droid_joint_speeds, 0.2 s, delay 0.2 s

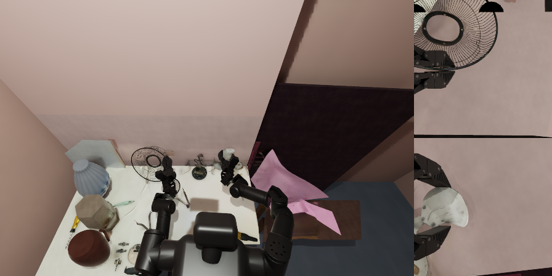R joints -66 -31 95 -85 -92 -31 -52, 694 -98 165, 96 1 -28, -9 -93 -35, 80. L joints 0 7 4 -119 28 20 27, 589 323 210, 95 31 -11, 32 -88 35, 7. Camera -97 23 1256, 65 2 -76, 6 -100 2

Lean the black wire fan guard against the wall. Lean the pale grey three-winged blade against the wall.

[0.00, 0.00, 0.00, 0.00, 0.00, 0.00, 0.00, 0.64, -0.02, -0.01, 0.01, 0.01, 0.01, 0.00, 0.01, 1.00]
